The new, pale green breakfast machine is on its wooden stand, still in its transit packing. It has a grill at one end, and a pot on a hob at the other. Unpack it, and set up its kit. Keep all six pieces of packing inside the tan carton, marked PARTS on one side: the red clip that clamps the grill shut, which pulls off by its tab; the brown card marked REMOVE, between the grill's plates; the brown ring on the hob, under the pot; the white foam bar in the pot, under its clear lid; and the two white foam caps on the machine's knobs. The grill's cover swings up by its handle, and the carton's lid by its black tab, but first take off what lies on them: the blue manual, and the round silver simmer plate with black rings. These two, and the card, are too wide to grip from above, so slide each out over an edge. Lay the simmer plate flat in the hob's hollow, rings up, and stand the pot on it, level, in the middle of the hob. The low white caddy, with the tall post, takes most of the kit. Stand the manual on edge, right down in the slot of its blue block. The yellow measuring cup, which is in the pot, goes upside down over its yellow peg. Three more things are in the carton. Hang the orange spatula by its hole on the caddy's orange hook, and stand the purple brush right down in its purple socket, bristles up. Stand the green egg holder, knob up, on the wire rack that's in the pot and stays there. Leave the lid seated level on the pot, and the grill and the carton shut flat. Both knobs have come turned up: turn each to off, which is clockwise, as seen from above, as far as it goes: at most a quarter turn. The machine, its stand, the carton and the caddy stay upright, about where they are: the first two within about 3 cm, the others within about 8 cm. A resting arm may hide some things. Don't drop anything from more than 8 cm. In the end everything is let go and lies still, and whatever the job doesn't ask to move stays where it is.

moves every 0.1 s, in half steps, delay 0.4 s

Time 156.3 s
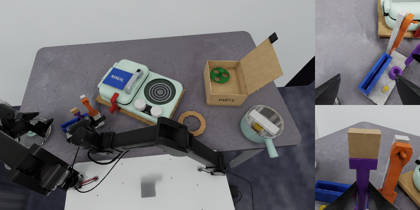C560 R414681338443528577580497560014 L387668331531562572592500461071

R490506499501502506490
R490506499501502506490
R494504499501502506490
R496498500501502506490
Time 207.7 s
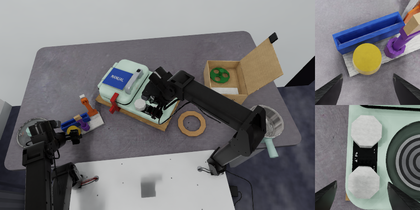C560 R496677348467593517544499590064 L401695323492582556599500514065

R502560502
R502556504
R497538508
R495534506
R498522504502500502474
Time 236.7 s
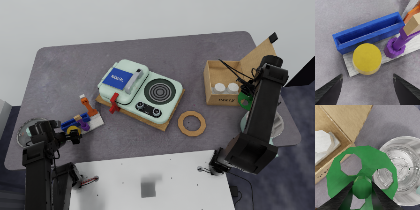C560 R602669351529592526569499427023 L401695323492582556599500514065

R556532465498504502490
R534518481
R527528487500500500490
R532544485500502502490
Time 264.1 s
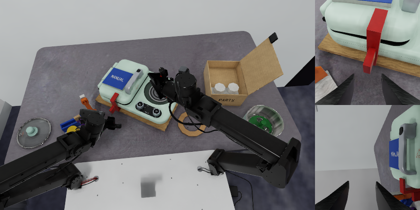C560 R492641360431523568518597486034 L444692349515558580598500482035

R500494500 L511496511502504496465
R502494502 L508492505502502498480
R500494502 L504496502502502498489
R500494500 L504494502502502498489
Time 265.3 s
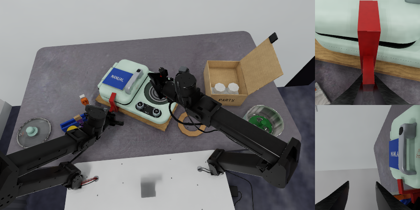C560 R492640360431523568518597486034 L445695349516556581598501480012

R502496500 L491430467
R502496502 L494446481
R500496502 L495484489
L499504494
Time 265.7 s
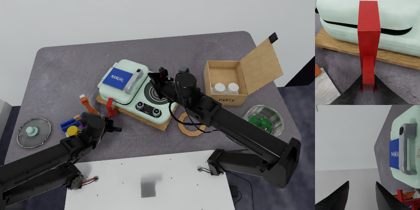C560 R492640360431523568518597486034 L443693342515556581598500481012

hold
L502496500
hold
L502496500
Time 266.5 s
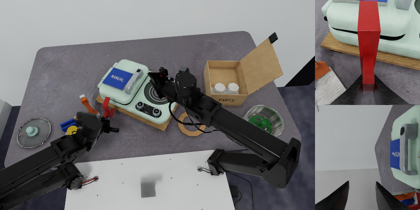C560 R492640360431522569518597486034 L443686340515557581598501482012

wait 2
R477498512 L514470497498504496490
R452496523502502500500 L529444495497510492490
R447494525 L533442491497512492490
R449492527 L528448485495512493490
R445488529504504500500 L526444480493514493490
R449492527 L526444482495514493490
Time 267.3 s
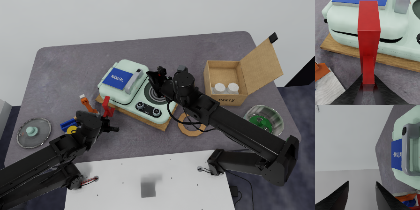C560 R486640363431522569518597486034 L446678340519556581598497479012

R474496516 L531448495493514493490
R493498505 L536448505491514493490
L535454509490514495490
L536464526492514497490
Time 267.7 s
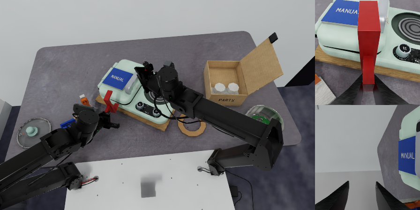C560 R477639368432522570518598487034 L450668338527556578596492473012

L538472542492514497490
L538478544492514497490
L535484552494514497490
L533488557496512498490
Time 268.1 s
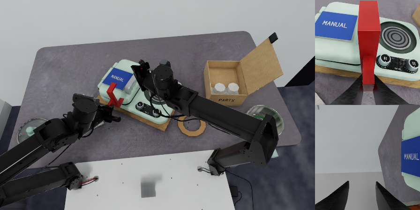C560 R476639368432521571518598488034 L456658340535558573593486467012

L529492555498510496490
L521492532500508496490
L515494528500508496490
L513496531500508498490
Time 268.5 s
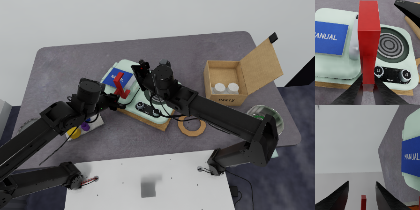C560 R476639368432521571518598488034 L462655351539562568591483463012

L513496531502506498490
L512498525502506498490
L510496521502506498490
L508496519502506498490
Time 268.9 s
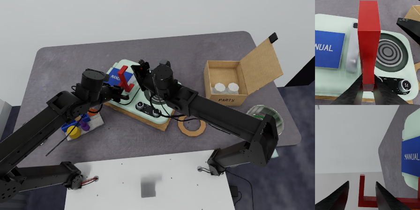C560 R476639368432521571518598488034 L464654358542562566590481461012

L508498517500506498490
L508498517
L511496515
L509496511
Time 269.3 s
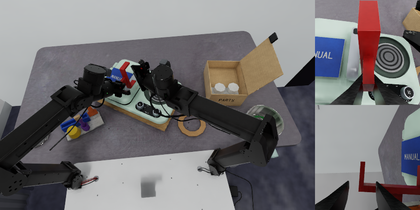C560 R476639368432521571518598488034 L465654362543562566589481459012

L505498507
L506500505
L506500503
L506498503
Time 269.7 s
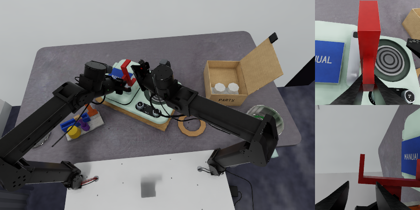C560 R476639368432521571518598488034 L466654364544562565589480459012

L506498503
L506498501
L506500501
L506500501
L504498500
L506500501
L506500501
L504500502
L506500501
R485502527498500502500 L506500501502506498490
R469502551496500504500 L508500501502506498490
R469504551493500505500 L508500503502506498490
R472504536495498506500 L506502503
R473502530 L506502501
R482502518500500502466 L506504501
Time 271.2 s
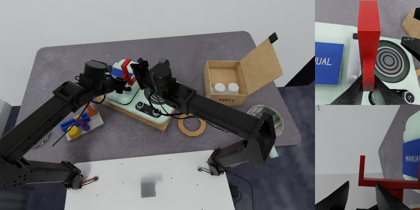C560 R473639373433522571518598487034 L466653365545561565588480458012

R493500505500500502466 L506504501
R500496500500500502481 L506502501
R498500498498498502493 L504500500
R498500498498498502493 L504502500
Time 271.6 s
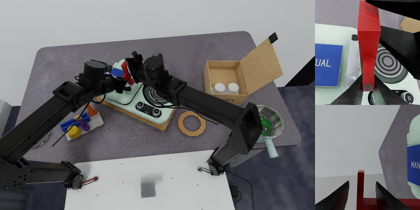C560 R469641379433522571517597485019 L466653365546561565588479457012

R500500500498500502493 L506502501
L504500500500504500524
L504500500500504498524
L504500500500504500518
L504502498
L497494488
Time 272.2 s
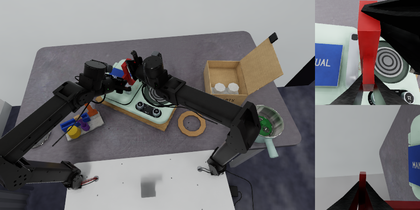C560 R469640379433522571516598485008 L466653365546561565588479457017

L490486479
L488486477
L490490481
L492496483
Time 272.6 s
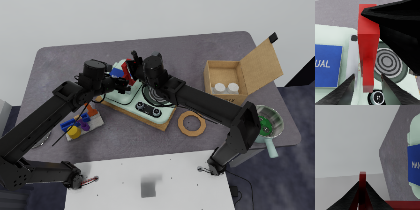C560 R469640379433522571516597484008 L466652364546560565588479457035

L495496485
L497496488
L495496489
L495496487
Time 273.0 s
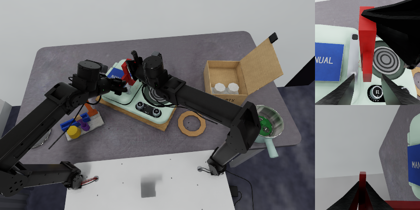C560 R469640379433522571516597484008 L463649361546560565588479457035

L497498490
L501502494
L502504496
L502506498
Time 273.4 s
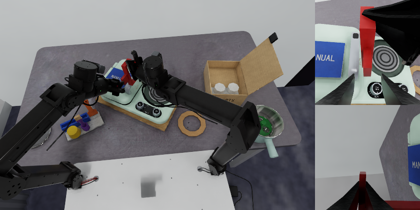C560 R469640379433522571516598484008 L462647359546560565588479457035

L504506498
L504504498
L504504498
L504504498
L504506498
L504506498
L502504498
L502504498
L502504498
L502504498
R525512508499496490493 L502504498
R553522515498494480493 L502504498
R569532519497492474493
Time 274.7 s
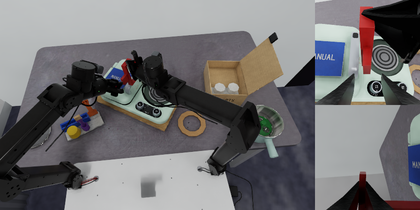C560 R469640379433522571516598484008 L462646358547560565587479456035

R567538514495490471493
R567542512493490469493
R567540512493490469493
R567536514495490471493
R567534514495490471493
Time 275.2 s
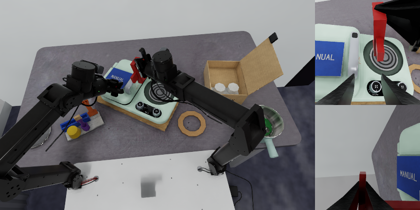C560 R480643384434531568527595483008 L462647358547560565587479456035

R567532512495490471493
R567532512495488471493
R567536514495488471493
R567538514493490471493
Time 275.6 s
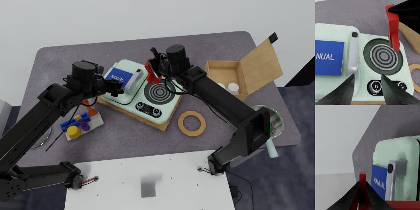C560 R493650388437545563544588481008 L462647358547560564587479456035

R567538514493490471493
R567536512495488471493
R567536512495488471493
R567534512493488471493
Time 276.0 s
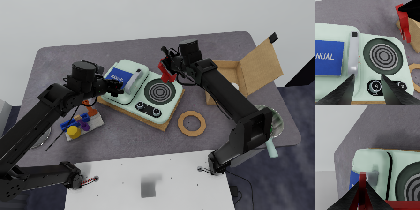C560 R507655392443557559559579480008 L462647358547560564587479456035

R569534515493488471493
R569536513493490471493
R567536512493490471493
R569534513493490471493
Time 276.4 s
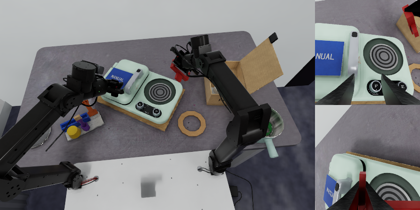C560 R522660397452570553573565481008 L462647358547560564587479455035

R571534513493490471493
R571536513493490471493
R571536513493490471493
R571534513493490471493
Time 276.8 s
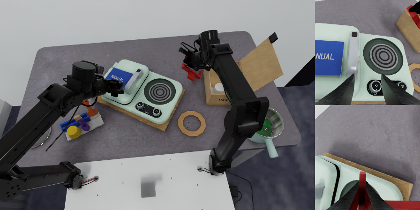C560 R533665400459577549582554483008 L462647358547560564587479455035

R573532513493490471493
R573534515491490471493
R571534513491490471493
R571534513491490471493
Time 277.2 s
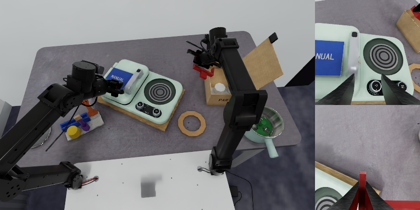C560 R546670404471585545591539486008 L462647358547560564587479455035

R571532513491490471493
R573534513491490473493
R569542511491492473493
R565548510490492475493
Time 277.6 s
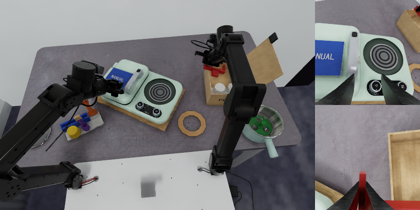C560 R560675408484590541597522490008 L462647358547560564587479455035

R557548511492492477493
R537560508495494485493
R516572504497496492493
R504580500
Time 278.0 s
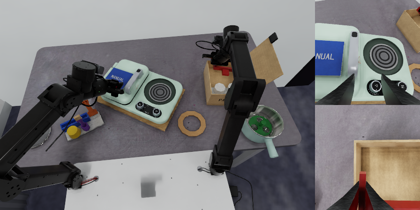C560 R573682411497593536600506493008 L462647358547560564587479455035

R502572502
R500562502
R500540500
R500524498
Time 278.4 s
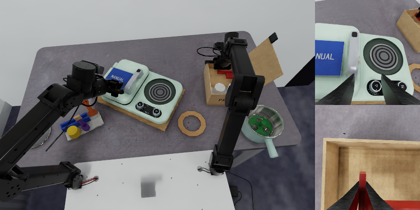C560 R578694412501594534600500496008 L462647358547560564587479455035

R500512498498500498515
R498510496498500500515
R499508494496500500511
R499508492
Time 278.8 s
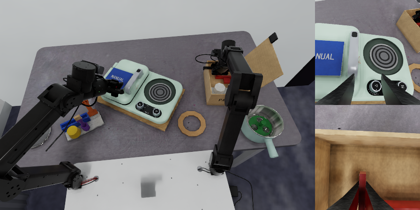C560 R578702413501594535600500496008 L462647358547560564587479455035

R499468492
R499430490
R499408488
R498406484
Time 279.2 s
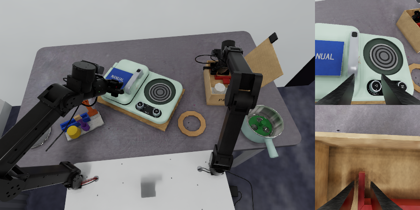C560 R578702414502593536600499496021 L462647358547560564587479455035

R498448482492500499500
R498492482492500499500
R498516484490500501500
R499512490494500499500
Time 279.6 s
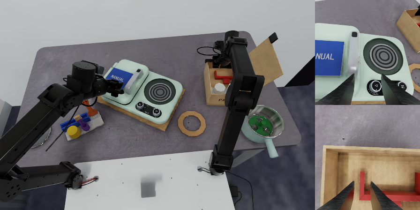C560 R578682415502593538600499496021 L462647358547560564587479455035

R499510492
R499510494
R499508494
R499508494
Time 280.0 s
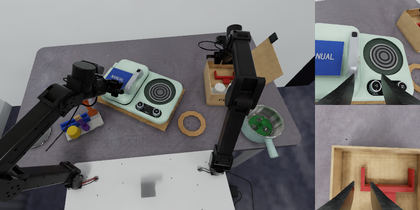C560 R578682413502593536600499496021 L462647358547560564587479455035

R499508494
R499506494
R499506494
R499506494
R499506494
R499506494
R499506494
R499506494
R498504496
R498504496
R498504496
R498502496
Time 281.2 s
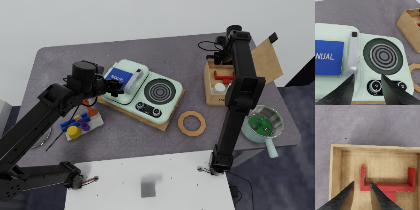C560 R578683413502593535600499496021 L462647358547560564587479455035

R498502496
R498504496
R498504498
R498502498
R498502498
R498502496
R483500472498494500500
R467498447500488500500
R458490436502486500500
R472488461504490500500
R470492461502490500505
R465496448502488500505
R456490438502484502500
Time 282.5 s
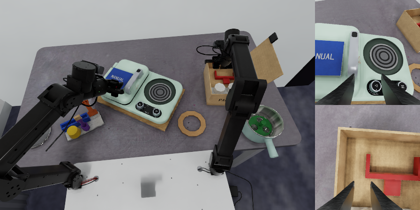C560 R573682404501594535600498501021 L462647358547560564587479455035

R470490459504490502500
R470496459502490502500
R465500446500488500500
R458498436500486500500
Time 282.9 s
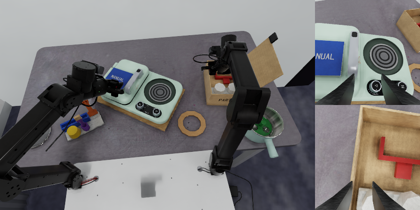C560 R567681394499593536600498508025 L462647358547560564587479455035

R470498457502490500500
R472504457500490500505
R465510446498488500505
R458510436498486500500
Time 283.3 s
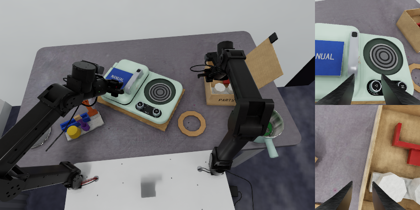C560 R561680385496593536599498515025 L462647358547560564587479455035

R474506455500490500500
R476512458498492500500
R469520447496490498500
R462522436496488498500
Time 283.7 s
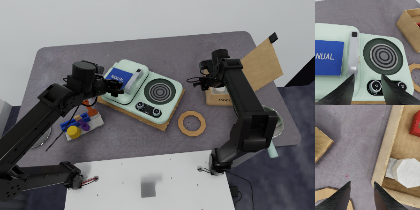C560 R554682375493593535597498523030 L462647358547560564587479455035

R476514458498494500500
R476518460496494500500
R471528449494492499500
R466532438494490499500
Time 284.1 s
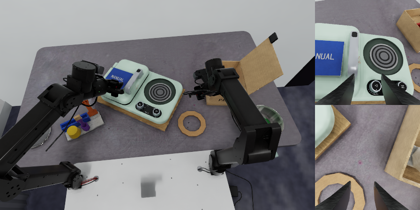C560 R548685365492594533595498531030 L462647358547560564587479455035

R478520460496494500500
R478522462496496498506
R473530451496494498506
R469534445494492497500
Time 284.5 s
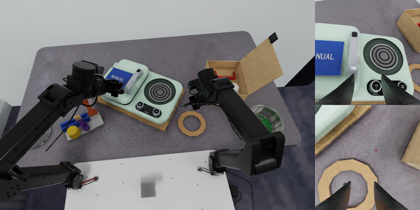C560 R543690355490595529593499537030 L462647358547560564587479455035

R478522462496496500500
R483518468498498500500
R485516470498496500500
R485516472
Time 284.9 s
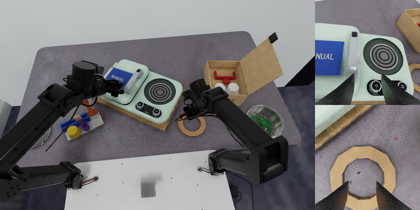C560 R537695346489596526590498543035 L462647358547560564587479455035

R488514477498498500500
R490510481
R493508485498500498500
R495508487
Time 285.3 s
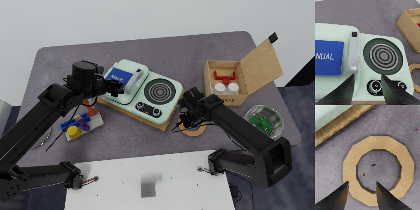C560 R534699340489597523589499546035 L462647358547560564587479455035

R495508487498500500500
R495508487
R495506487500498500500
R497504490
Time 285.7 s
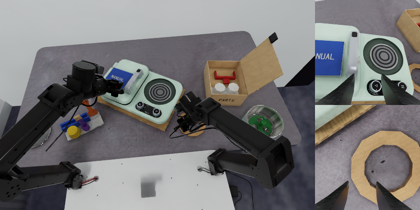C560 R532700337489597522588499548035 L462647358547560564587479455035

R500502496
hold
hold
hold
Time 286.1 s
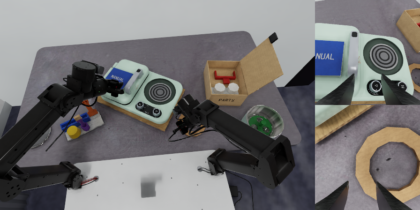C560 R531702335489597521587499549035 L462647358547560564587479455035

R497528508
R491556515
R486564521500504500500
R488550521
R490542519
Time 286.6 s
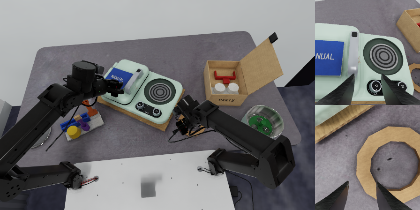C560 R531703335489597521587499549035 L462647358547560564587479455035

R495524512502500502473
R497508506502500502473
R500500500502500500486
R500500500500500500486
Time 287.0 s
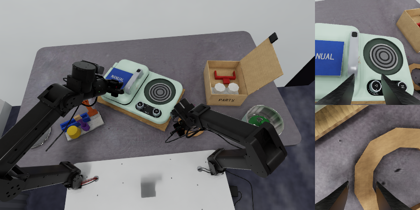C560 R529715338490597521588499548035 L462647358547560564587479455035

R500502500500500500486
R500462500
R500422500
R500438498
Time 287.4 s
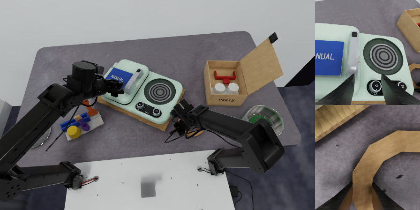C560 R529716339489597522588499548023 L462647358547560564587479455035

R507480491
R507502491
hold
hold
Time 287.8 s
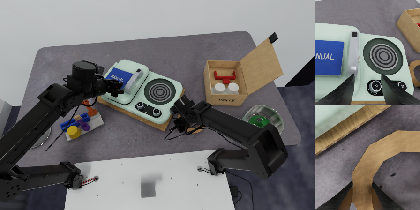C560 R528706340488596524588499548023 L462647358547560564587479455035

hold
R528464505504504500490
R555428509508510503490
R569408515512510503490
